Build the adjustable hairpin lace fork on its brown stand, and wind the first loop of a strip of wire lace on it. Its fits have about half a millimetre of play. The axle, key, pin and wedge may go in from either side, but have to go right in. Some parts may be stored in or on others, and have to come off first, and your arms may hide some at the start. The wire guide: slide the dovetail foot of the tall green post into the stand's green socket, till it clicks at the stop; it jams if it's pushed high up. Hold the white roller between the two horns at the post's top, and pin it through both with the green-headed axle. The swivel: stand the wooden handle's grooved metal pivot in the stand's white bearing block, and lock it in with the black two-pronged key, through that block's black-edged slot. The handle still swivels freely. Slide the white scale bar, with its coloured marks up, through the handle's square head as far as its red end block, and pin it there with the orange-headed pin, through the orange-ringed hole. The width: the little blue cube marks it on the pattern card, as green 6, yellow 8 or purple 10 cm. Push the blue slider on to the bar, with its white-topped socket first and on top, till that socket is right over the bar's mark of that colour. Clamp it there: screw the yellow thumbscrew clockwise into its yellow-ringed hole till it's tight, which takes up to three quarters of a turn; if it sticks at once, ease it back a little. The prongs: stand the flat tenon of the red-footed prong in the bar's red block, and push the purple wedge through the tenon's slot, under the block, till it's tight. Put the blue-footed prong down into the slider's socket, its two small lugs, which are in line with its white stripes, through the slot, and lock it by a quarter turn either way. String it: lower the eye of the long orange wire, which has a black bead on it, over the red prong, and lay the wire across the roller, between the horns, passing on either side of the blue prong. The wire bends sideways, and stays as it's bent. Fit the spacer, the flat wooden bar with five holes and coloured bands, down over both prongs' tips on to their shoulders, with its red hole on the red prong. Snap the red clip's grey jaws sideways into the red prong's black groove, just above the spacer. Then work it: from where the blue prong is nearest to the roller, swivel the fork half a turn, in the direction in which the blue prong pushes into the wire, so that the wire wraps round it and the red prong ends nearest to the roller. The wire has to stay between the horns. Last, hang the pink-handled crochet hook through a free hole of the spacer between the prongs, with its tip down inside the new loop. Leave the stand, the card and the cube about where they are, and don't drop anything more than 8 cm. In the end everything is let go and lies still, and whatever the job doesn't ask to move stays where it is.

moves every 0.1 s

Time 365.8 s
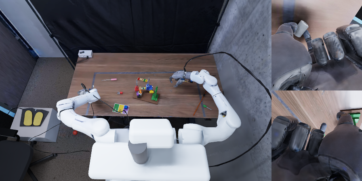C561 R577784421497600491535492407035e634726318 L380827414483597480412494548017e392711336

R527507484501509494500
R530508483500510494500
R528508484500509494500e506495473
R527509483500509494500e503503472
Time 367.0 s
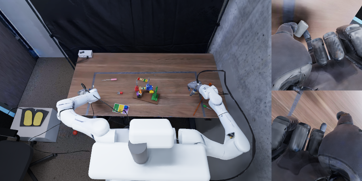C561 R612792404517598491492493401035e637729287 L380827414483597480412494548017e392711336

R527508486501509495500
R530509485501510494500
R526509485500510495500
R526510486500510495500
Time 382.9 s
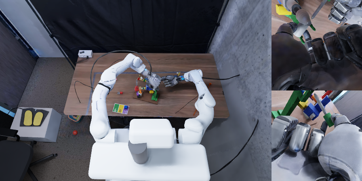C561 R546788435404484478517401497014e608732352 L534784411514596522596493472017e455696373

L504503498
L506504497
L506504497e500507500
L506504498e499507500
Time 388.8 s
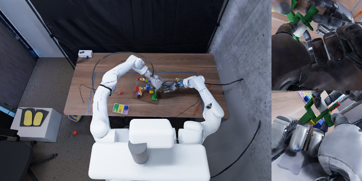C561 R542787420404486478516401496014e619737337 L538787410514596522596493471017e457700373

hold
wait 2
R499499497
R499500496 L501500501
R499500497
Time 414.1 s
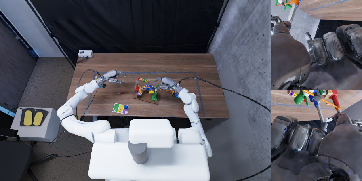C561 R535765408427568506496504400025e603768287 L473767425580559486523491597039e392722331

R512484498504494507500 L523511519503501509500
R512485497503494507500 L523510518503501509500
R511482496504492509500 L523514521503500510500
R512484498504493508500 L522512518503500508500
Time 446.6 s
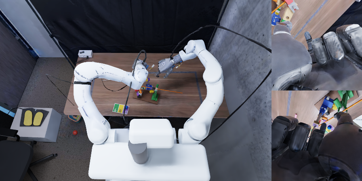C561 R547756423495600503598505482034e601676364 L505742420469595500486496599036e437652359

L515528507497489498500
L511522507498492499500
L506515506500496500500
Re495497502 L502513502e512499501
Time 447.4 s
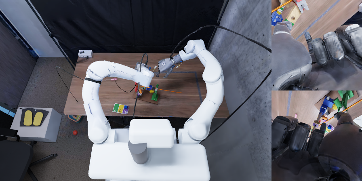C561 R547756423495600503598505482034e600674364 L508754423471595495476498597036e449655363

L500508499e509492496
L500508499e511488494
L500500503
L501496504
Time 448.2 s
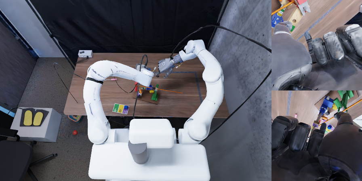C561 R547756423495600503598506482034e600674364 L508757423470595494476498597036e452652362

L501498500
hold
hold
hold
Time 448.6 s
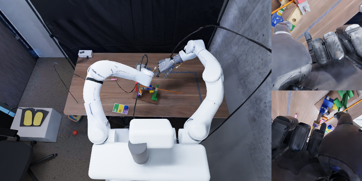C561 R547756423495600503598506482034e600674364 L508756423471595495476498597036e452653362

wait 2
L496510498502500500500
L494517497504500501500
L493521493502500501500e504509505
L496519494501500500500e507502501
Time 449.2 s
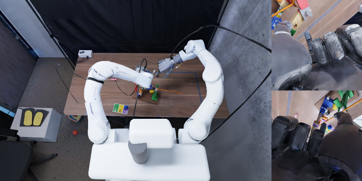C561 R547756423495600503598506482034e600674364 L506762422471596499476494597036e452656364

L496513498502500501500
L498510499503501501500
L498510498
L499511497e514491494
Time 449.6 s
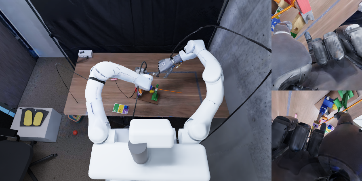C561 R547756423495600503598506482034e600674364 L506766421470596501476491597036e454657364

L499510498e518486492
L500504504
L500502505
L500503501500500500462e509494496
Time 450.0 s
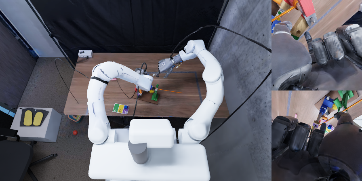C561 R547756423495600503598506482034e600674364 L506768422470595502477491597028e459654362

L500502499500499500462e508494496
L499499501500500501483
L500499501500500501483
L499500501500500500483
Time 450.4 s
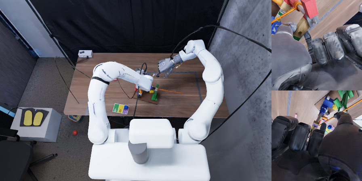C561 R547756423495600503598506482034e600674364 L506768422470595501476491597019e460653361

hold
L500502500
Le506495496
Le506495496
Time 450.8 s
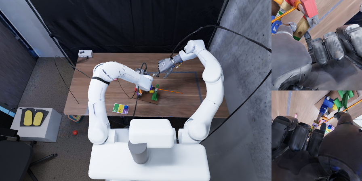C561 R547756423495600503598506482034e600674364 L506768422470595502477491597019e461652361

hold
hold
hold
hold
L500500498500508500490
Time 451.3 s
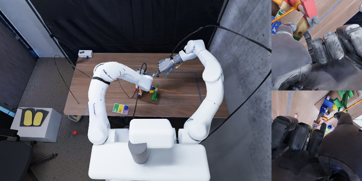C561 R547756423495600503598506482034e600674364 L506768422470595503479491597019e461651360

L500500498500515500490
L497500497500518500490
L497500497500518500490
L496500496499518499490
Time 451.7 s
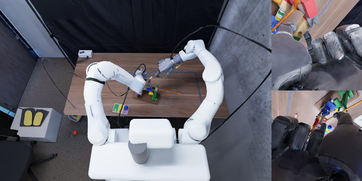C561 R547756423495600503598506482034e600674364 L507768422471595511505490599019e454647358

L496500496499518499490
L496500496499518500490
L496500497499518500490
L495500497499518500490e480494493
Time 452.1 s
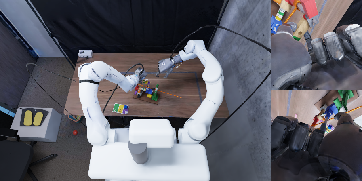C561 R547756423495600503598506482034e600674364 L507768421475595518532490594019e447643354

L495500497499518500490e480497494
L495500498499517499490
L495500499499517499490
L495500499500517500490
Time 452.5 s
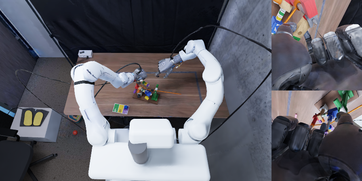C561 R547756423495600503598506482034e600674364 L506768420481595524556490582019e440642353

L495500499500517500490
L496500500500518500490e481509502
L496500501499518500490e479512504
L496501501499517499490
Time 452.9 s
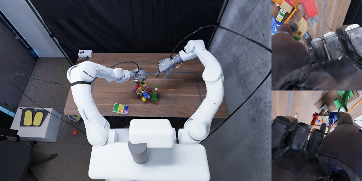C561 R547756423495600503598506482034e600674364 L506768419487595528576491564019e435645353

L496501502500517499490
L497501501500517499490e487516508
L497501501499518499490e486520509
L497501502499518499490
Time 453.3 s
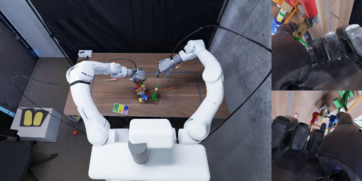C561 R547756423495600503598506482034e600674364 L505768419496595530590491542019e432651356

L498501502499517499490
L499501502500517499490
L500501501500518500490e502522513
L500501501500519500490e502525514
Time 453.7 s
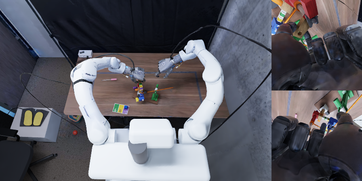C561 R547756423495600503598506482034e600674364 L504768419503595531598491516019e434657361

L500501502499518499490
L500501502499518499490
L502501501500518500490
L503501501500511500490e504519509
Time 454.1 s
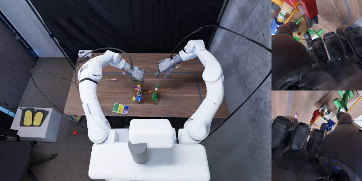C561 R547756423495600503598506482034e600674364 L503768419511595529599491493019e439664365

L503501501499503500490e496512504
hold
hold
hold
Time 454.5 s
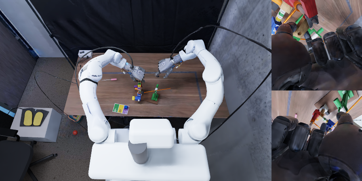C561 R547756423495600503598506482034e600674364 L504768419512595528599491490019e438667367

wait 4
L500500500500500500520
L500500500500500500520
L500500500500500500515
hold
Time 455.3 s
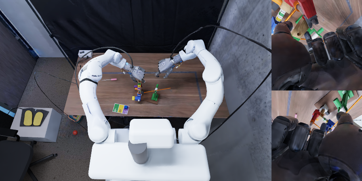C561 R547756423495600503598506482034e600674364 L503768419512595528599491491033e438667366

hold
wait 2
L499488500
L499476500500499499500
L494466506500492498500e478489489
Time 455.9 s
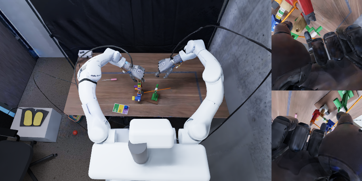C561 R547756423495600503598506482034e600674364 L503764419511596527599491493033e436665365

L489463510499486498500e469489486
L490474508499489498500
L484481512499489498500
L478483515498486498500
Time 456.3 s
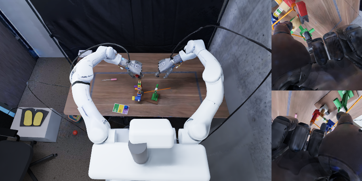C561 R547756423495600503598506482034e600674364 L498754423509596526599488511033e428662361

L480488513499489499500
R500489500 L477494515499489499500e482504493
R500479500 L473498518498486499500e480507493
R500481500 L477499515499488499500
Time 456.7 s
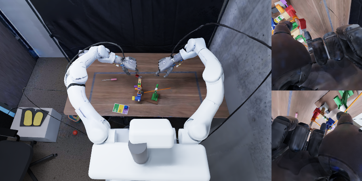C561 R547751423495600503598506482034e599672364 L489752429505597526595487527033e421663359

R487485499 L479504513499490499500
R474485497 L478506514498488498500
R473485496 L477507515498488499500
R473493497e482487503 L477511514498488499500
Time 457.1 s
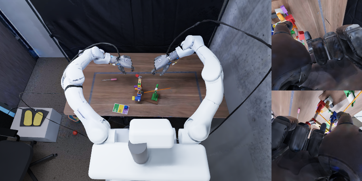C561 R536745422494600503598507482034e596668364 L481754435504597524590486542033e417665357

R469499497499499498500e479488503 L479512514498488499500
R470503496499499497500 L477514513498488499500
R470504497 L477516513498488499500
R468506497 L478517513498487499500
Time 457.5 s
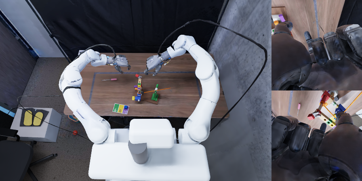C561 R523745421495600503598506482034e589665365 L473758440502598522581486557033e414668356

R467506496 L478517512498488499500
R468510496 L480518510498488499500
R469513496500500498500 L480520510497488499500
R470515495 L481520509497488499500
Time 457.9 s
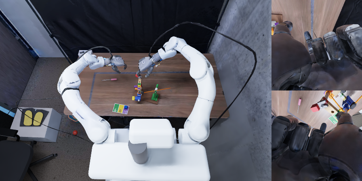C561 R510748420496600503598505482034e583665367 L467764445500598520571486569033e411671355

R480523496 L479523511497486499500
R490530498 L477526512497484499500
R497524498 L483522506498490499500e491514497
R498512497 L484523506498490499500e492515497
